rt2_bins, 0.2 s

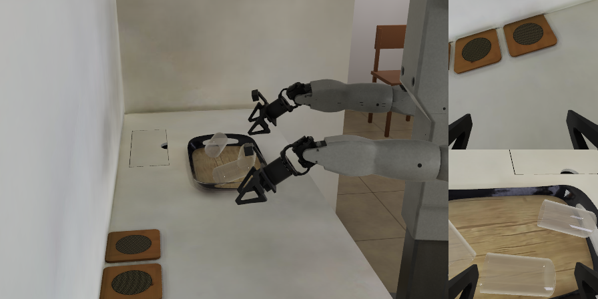R 595 -291 166, 78 -10 -62, 1 -98 17, 89. L 606 288 177, 81 8 -58, -2 -98 -17, 89. Base. Camera 556 1527 813, 7 -92 -38, -100 -8 0

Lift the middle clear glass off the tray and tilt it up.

0 128 128 128 128 128 128 2 128 128 128 128 128 128 3 136 130 127
